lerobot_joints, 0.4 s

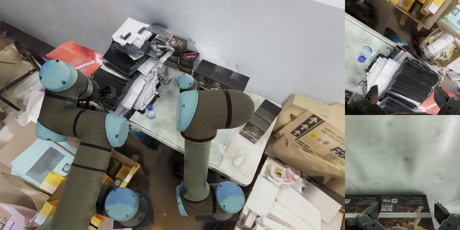R joints 89 -63 116 -174 -109 28, 644 -174 65, 48 -32 -82, 55 83 0, 87. L joints 74 -126 113 -103 -82 -14, 370 279 409, 46 2 -89, -1 100 2, 87. Camera -103 23 1041, 50 -3 -86, -6 -100 0
{"right_j1.pos": 88.9, "right_j2.pos": -62.7, "right_j3.pos": 115.8, "right_j4.pos": -174.0, "right_j5.pos": -108.7, "right_j6.pos": 28.0, "right_grip.pos": 100, "left_j1.pos": 73.5, "left_j2.pos": -126.4, "left_j3.pos": 112.7, "left_j4.pos": -102.8, "left_j5.pos": -82.0, "left_j6.pos": -14.0, "left_grip.pos": 100}

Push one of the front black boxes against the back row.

{"right_j1.pos": 85.6, "right_j2.pos": -74.7, "right_j3.pos": 115.3, "right_j4.pos": -158.6, "right_j5.pos": -105.0, "right_j6.pos": 25.9, "right_grip.pos": 100, "left_j1.pos": 73.5, "left_j2.pos": -126.4, "left_j3.pos": 112.7, "left_j4.pos": -102.8, "left_j5.pos": -82.0, "left_j6.pos": -14.0, "left_grip.pos": 100}
